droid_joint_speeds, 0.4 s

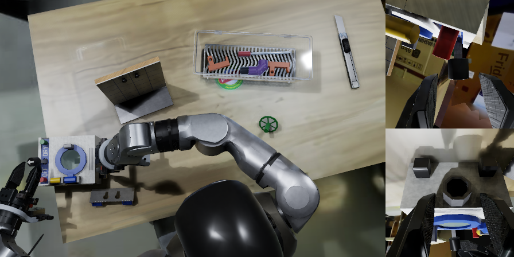R joints -96 6 66 41 -93 -59 11, 268 174 59, 20 47 -86, -91 41 1, 42. L joints -28 79 -37 44 95 -4 67, 314 315 91, 73 -60 -33, 50 79 -34, 39. Camera 100 19 931, 15 -8 -99, -46 -89 0

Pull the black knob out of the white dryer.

[0.00, 0.08, 0.05, 0.14, -0.07, 0.06, -0.11, 0.49, -0.08, -0.05, -0.04, 0.03, 0.03, -0.01, -0.03, 0.54]
